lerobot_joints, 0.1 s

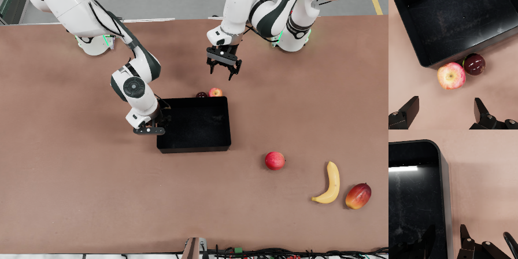R joints 26 28 11 -113 -3 143 39, 495 -150 65, 0 5 -100, 0 -100 -5, 40. L joints -8 -9 -50 -151 7 159 -40, 293 130 155, 27 -11 -96, -40 -91 0, 81. Camera 863 31 1046, -34 -2 -94, 0 100 -2
{"right_j1.pos": 25.6, "right_j2.pos": 27.8, "right_j3.pos": 10.7, "right_j4.pos": -113.3, "right_j5.pos": -3.3, "right_j6.pos": 143.4, "right_j7.pos": 38.7, "right_grip.pos": 45, "left_j1.pos": -8.4, "left_j2.pos": -9.3, "left_j3.pos": -49.6, "left_j4.pos": -150.7, "left_j5.pos": 6.6, "left_j6.pos": 158.5, "left_j7.pos": -39.9, "left_grip.pos": 90}

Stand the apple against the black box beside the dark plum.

{"right_j1.pos": 25.3, "right_j2.pos": 26.0, "right_j3.pos": 10.9, "right_j4.pos": -114.3, "right_j5.pos": -2.9, "right_j6.pos": 142.3, "right_j7.pos": 38.4, "right_grip.pos": 45, "left_j1.pos": -8.4, "left_j2.pos": -9.3, "left_j3.pos": -49.6, "left_j4.pos": -150.6, "left_j5.pos": 6.6, "left_j6.pos": 158.5, "left_j7.pos": -39.9, "left_grip.pos": 90}
